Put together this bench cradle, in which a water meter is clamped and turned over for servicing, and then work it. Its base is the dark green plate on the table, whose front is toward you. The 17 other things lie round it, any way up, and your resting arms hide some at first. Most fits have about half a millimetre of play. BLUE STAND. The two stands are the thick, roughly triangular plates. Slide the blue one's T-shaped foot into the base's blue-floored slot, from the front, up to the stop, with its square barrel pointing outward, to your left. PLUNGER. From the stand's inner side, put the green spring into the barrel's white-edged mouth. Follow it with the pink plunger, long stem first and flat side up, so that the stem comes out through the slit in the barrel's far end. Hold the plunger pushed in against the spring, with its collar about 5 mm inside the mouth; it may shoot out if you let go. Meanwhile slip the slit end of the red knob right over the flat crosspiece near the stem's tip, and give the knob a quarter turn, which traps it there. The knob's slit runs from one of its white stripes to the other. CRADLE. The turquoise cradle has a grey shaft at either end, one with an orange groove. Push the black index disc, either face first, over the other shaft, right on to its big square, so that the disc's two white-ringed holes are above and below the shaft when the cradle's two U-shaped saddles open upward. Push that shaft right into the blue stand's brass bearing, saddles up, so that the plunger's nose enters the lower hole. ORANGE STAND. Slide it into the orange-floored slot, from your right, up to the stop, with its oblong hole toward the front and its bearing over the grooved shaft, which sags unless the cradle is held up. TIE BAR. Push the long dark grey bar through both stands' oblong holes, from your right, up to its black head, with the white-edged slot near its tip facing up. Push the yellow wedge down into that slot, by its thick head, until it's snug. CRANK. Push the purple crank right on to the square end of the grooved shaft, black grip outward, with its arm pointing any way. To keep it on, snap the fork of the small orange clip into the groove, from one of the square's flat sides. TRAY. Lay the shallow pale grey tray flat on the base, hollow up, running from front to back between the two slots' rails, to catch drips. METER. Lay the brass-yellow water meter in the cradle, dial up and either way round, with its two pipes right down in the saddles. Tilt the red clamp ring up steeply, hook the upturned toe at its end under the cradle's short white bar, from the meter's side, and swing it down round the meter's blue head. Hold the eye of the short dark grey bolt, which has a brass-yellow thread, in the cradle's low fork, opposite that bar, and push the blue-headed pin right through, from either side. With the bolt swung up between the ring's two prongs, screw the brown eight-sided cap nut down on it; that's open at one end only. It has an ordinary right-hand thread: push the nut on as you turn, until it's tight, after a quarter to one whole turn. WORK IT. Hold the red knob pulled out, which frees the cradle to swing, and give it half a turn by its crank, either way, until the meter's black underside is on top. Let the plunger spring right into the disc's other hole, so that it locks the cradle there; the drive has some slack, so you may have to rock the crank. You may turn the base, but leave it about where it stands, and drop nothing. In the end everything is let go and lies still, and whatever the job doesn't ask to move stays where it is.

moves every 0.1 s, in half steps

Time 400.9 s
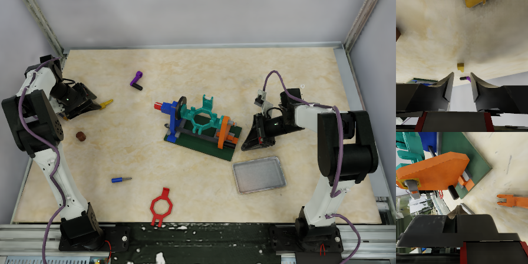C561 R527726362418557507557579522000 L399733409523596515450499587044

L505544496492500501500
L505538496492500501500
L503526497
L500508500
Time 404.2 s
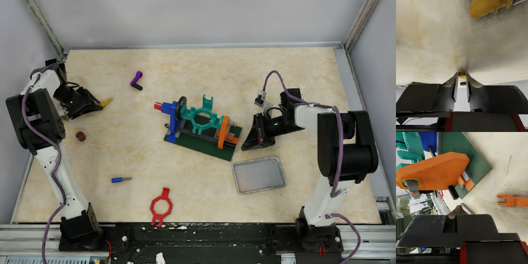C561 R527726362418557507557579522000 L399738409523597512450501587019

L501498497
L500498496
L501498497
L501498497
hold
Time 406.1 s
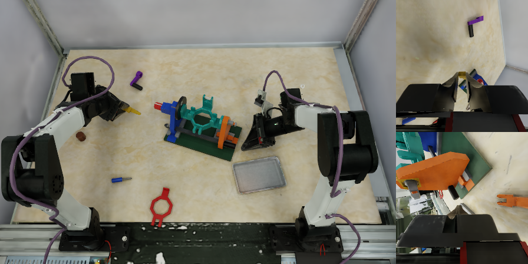C561 R527726362418557507557579522000 L431716396519572567565440546019

L578412502610568573490
L579404499614562572490
L582398490618552568490
L583396481621544563490
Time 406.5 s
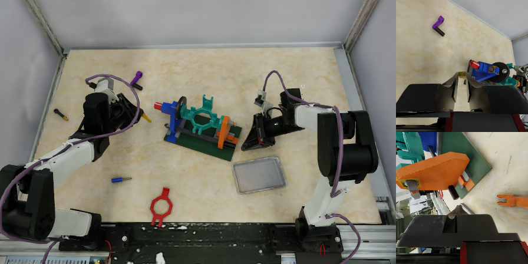C561 R527726362418557507557579522000 L446709388530543585589454492019

L579414476605530545490
L573428478590520527490
L559468498558510516490
L547506512532504511490
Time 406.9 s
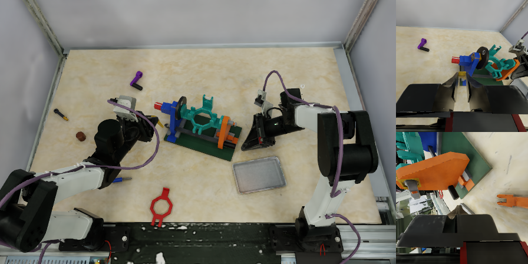C561 R527726362418557507557579522000 L459706381540520589590475465019

L526510524517498506490
L511500522512496504490
L502480521514494499490
L501474519516494498490
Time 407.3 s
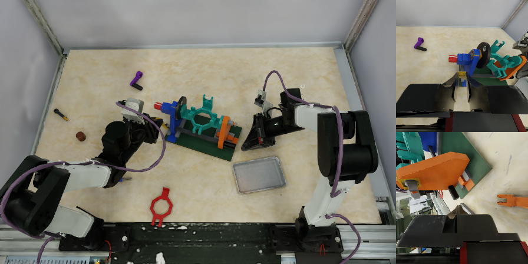C561 R527726362418557507557579522000 L461709382540521589591478464019

L502476516514496499490
L504480516513496499490
L502486512510498498490
L504490509506498500490
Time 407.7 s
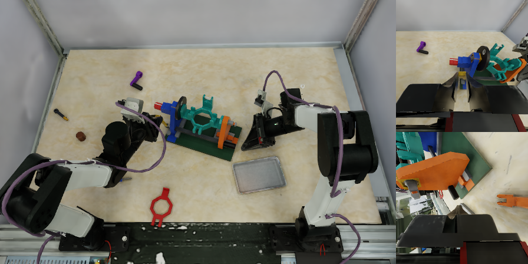C561 R527726362418557507557579522000 L461708383539517591591480464019

L503490507
L502490506
L503492503
L503494503
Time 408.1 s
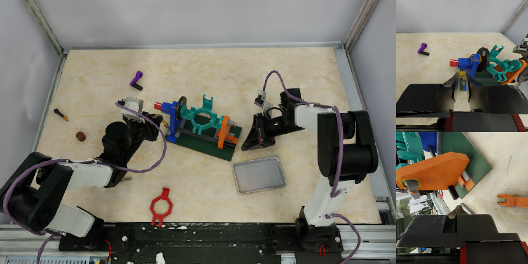C561 R527726362418557507557579522000 L460707383538515591591480465019

L503496503
L503496503
L501496504
hold
hold
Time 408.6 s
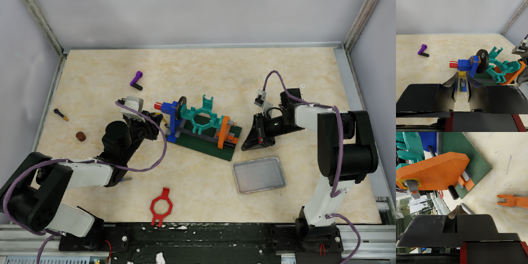C561 R527726362418557507557579522000 L461706384538514591591480465019

L499504498
L499506498
L499504498
L499506498
L499506498
L499504498
L499504498
L499504498
hold
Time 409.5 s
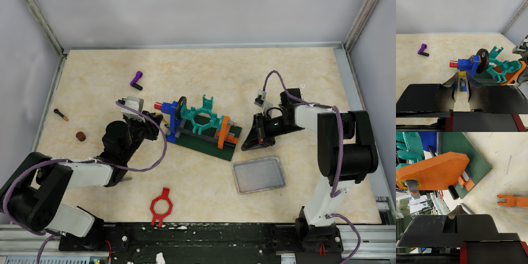C561 R527726362418557507557579522000 L461706384538515591591480465019

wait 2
L505506502
L510510505
L510512505496500501490
L510504505
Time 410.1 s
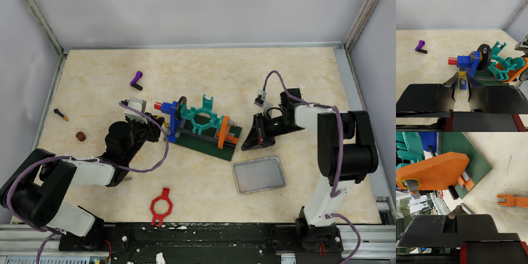C561 R527726362418557507557579522000 L462710384539519590592481465019

L505478507
L501470508505498496490
L502476506505498496490
L501480504509498495490
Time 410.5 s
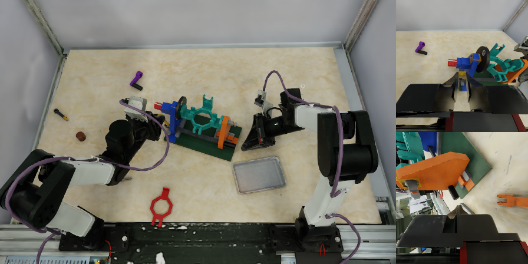C561 R527726362418557507557579522000 L462708384539518590592481465019

L503488503509498495490
L505492502509500495490
L505500502507500495490
L502508499
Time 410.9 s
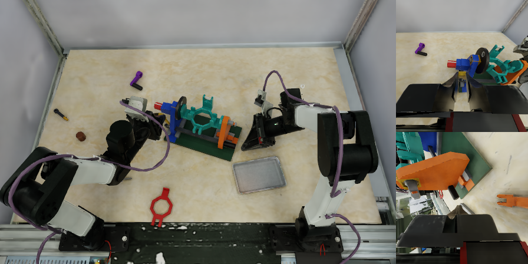C561 R527726362418557507557579522000 L463708385539516591591481465019

L501512497501500497490
L500508496
L500506494
L500502494
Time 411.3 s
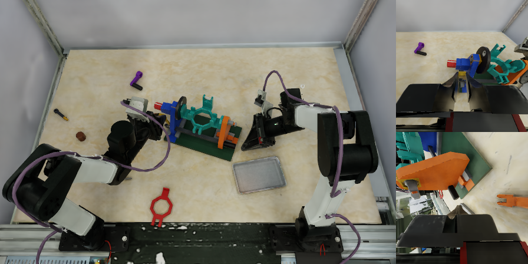C561 R527726362418557507557579522000 L463709385539516591591481464019

L500502494
L499504492
L500504494
L498504494
L496504495
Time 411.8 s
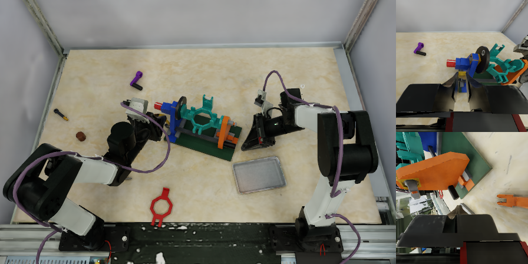C561 R527726362418557507557579522000 L463709385539515591591481464019

L497502497
hold
hold
hold
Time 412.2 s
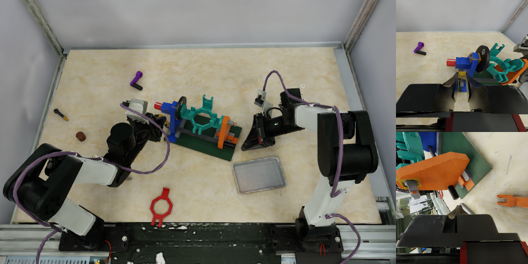C561 R527726362418557507557579522000 L463710384539515591591480464019

hold
hold
L500502500
L500504500
hold
L500504500
L500504500
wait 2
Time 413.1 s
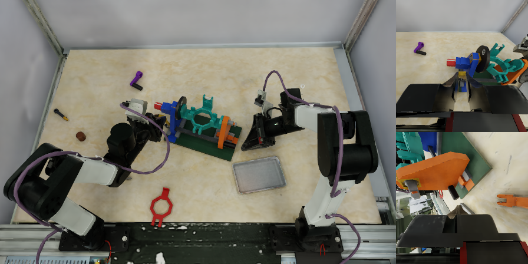C561 R527726362418557507557579522000 L463710384539515591591480464019

L503504501
L503502501502500499490
L503504501
L503504501
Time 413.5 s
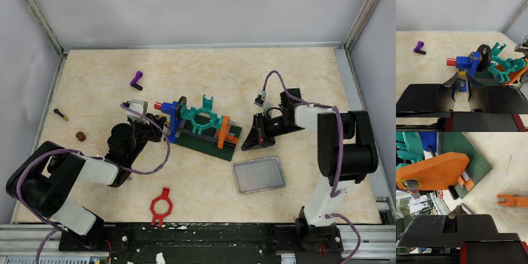C561 R527726362418557507557579522000 L463711384539515591591480465019

L503504501
L504504500
L504508500
L506512498
